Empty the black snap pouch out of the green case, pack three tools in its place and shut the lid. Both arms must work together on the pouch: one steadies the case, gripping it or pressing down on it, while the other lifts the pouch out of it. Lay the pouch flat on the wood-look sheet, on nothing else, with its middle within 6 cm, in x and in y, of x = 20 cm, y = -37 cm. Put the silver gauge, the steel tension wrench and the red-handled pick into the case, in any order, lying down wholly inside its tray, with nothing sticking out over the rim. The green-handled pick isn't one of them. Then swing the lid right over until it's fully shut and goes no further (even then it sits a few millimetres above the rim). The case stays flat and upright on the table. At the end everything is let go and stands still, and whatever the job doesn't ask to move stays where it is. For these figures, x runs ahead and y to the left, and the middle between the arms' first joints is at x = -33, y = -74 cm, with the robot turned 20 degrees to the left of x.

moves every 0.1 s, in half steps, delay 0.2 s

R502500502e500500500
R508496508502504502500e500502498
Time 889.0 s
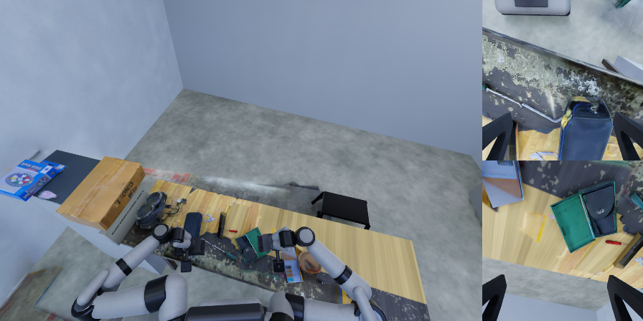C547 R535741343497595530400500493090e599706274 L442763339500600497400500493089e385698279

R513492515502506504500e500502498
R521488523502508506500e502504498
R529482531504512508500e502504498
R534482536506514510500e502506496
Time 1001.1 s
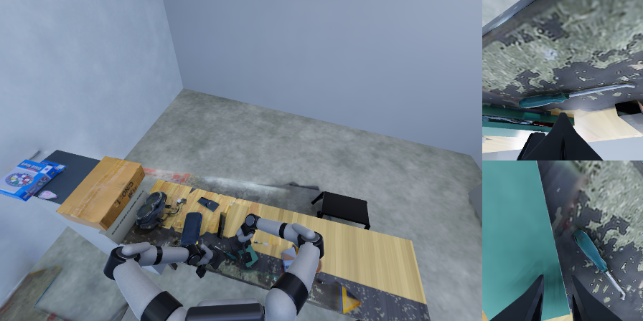C547 R496790355487599493408486464023e564694323 L474787346534588534430500571000e408677304

R504510500
R506510500
R506510500
R506510500
R506510500
R506510500
R506510500
R506510500
R506510500
R506510500
R506498500 L496494498500500500530
R506486500 L492490498500500500530
R504476500 L490488498500500500521
R516474505502502498515 L488490497500498502534
R518472505502502496515 L490492498500500502531
R522474503502504496509 L490494498500500500518
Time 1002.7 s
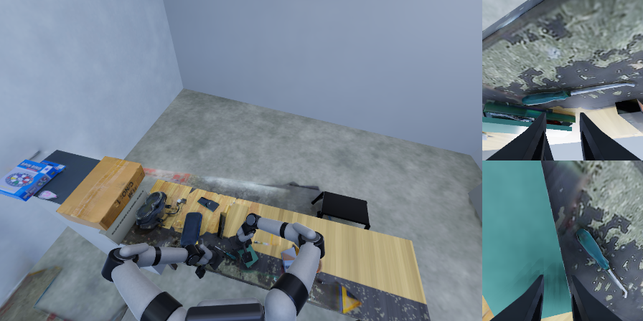C547 R497787355488599494407486466029e565693323 L473786345534588533430500571042e408676302

R522472503502504496500 L488494495
R516480503 L490496496
R518480505502504496517 L492496496500500502531
R518478503502504494517 L492496496500500502531
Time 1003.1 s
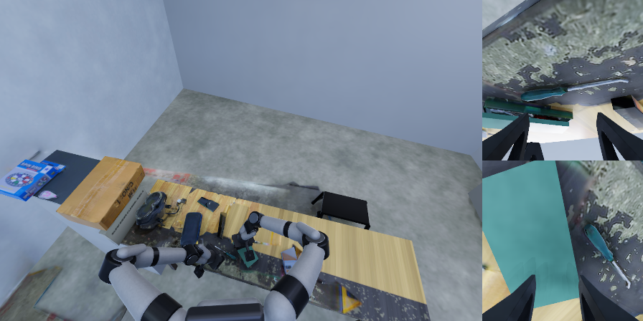C547 R501783356490599495406489468038e567689321 L472784345534588533430500571059e407674301

R522474505502504494510 L490496496498500502519e489500487
R522474507502504496500 L486496495e487502485
R520480503 L492492502
R520480501502502496518 L496498496
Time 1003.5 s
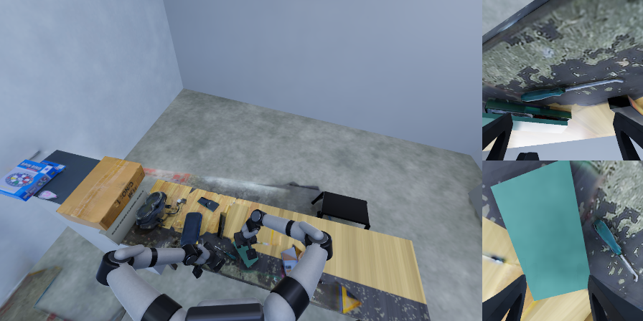C547 R505780357492600497405492471054e568685320 L470782345533588534430499571089e406674299

R518480499500502494518
R518478501500504494510
R518480503
R518484501502502496500
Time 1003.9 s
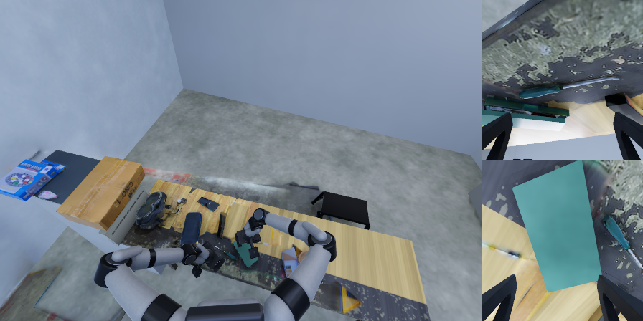C547 R508776358495600498404495473072e570682318 L470782345533588533430500571089e405674298

R514484499
R510486496
R510486500500502498518
R508486498500502498518
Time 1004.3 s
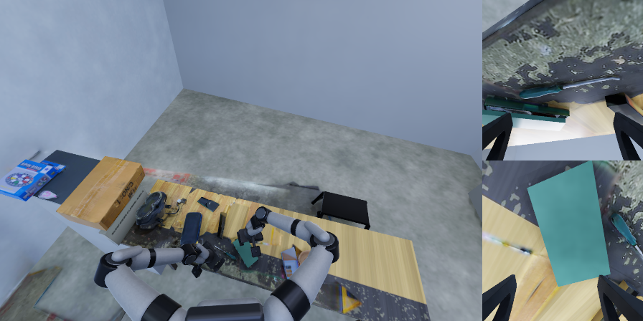C547 R511774359497600499403496475072e571680316 L470782345533588533430500571089e405674298

R508486498500500498510
R510488496
R510490496500500498500
R506490496
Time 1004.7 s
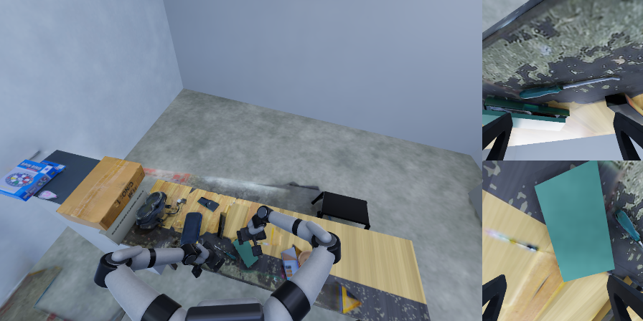C547 R513773359497600500403497476089e571679315 L470782345533588533430500571089e405674298

R506490496498500498500
R506488498500500496500
R508488498
R510490498
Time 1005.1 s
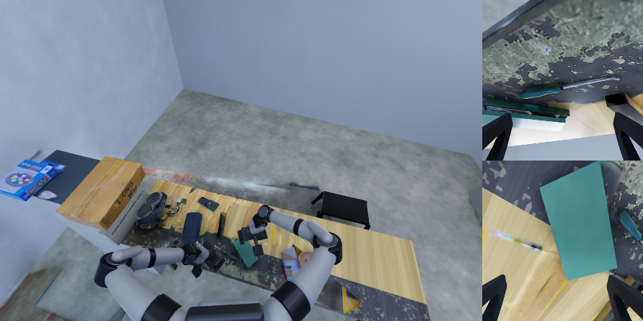C547 R514772359498600500403498477089e572678315 L470782345533588533430500571089e405674298

R508490496500502498500
R506490496
R506488498
R506488500
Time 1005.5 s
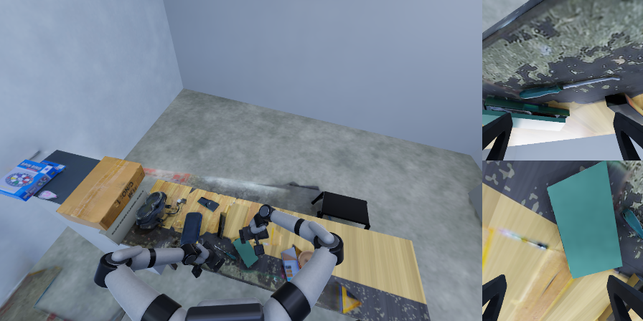C547 R516770360499600500402500478089e572677314 L470782345533588533430500571089e405674298

R504492498
R500494498
R498494498
R498494498
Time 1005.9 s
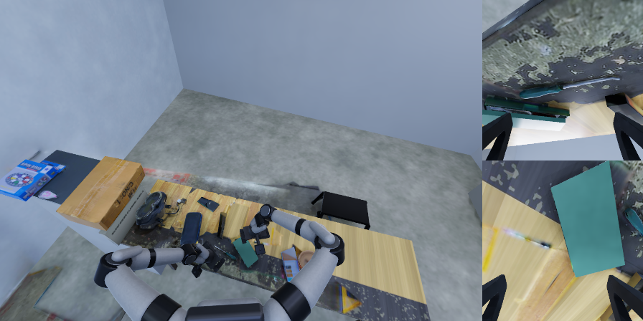C547 R517770360500600501402500478089e572676314 L470782345533588533430500571089e405674298

R498494498
R498494498
R498494498
R500494498
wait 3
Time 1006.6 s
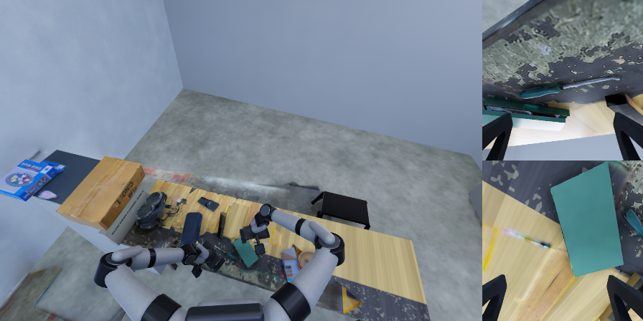C547 R517769360500600500402500478089e572676313 L470782345533588533430500571089e405674298

hold
hold
hold
hold
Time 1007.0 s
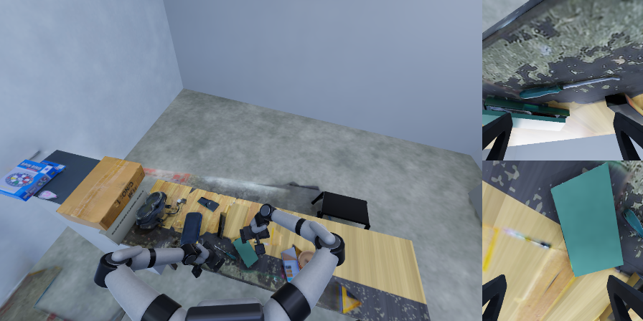C547 R517769359500600500402500478089e573676313 L470782345533588533430500571089e405674298

hold
hold
hold
hold
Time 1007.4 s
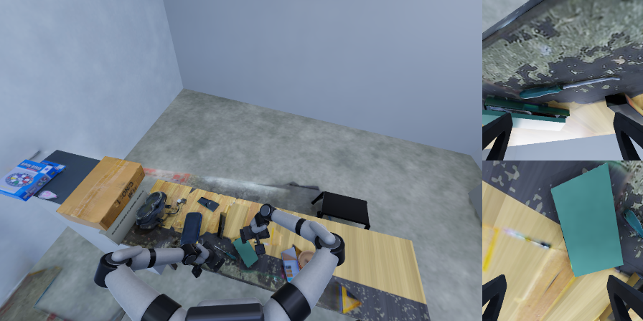C547 R517769359500600500402500478089e573676313 L470782345533588533430500571089e405674298

hold
hold
hold
hold
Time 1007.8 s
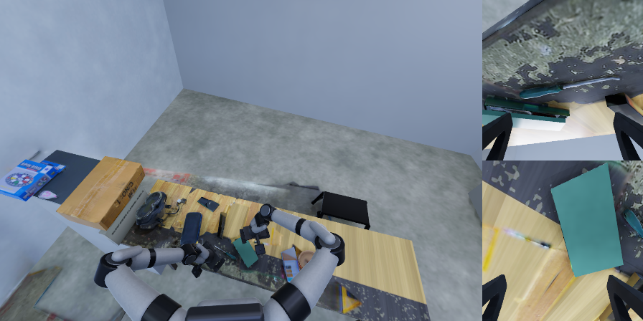C547 R517769359500600500402500478089e573676313 L470782345533588533430500571089e405674298

done
